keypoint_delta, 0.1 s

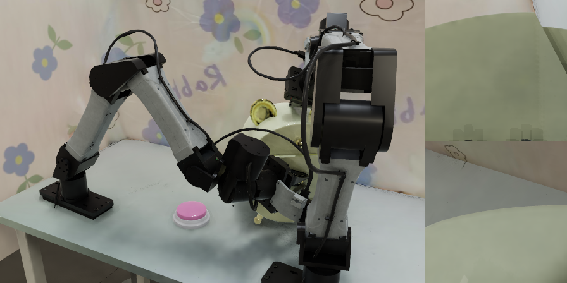R 182 285 906, -27 62 73, 95 30 9, 0. L 186 417 778, 84 19 51, -21 98 0, 20. Camera 549, 0 39 92, 100 0 0

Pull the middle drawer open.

R498510501494506492493507492 L502501489502494498499507498
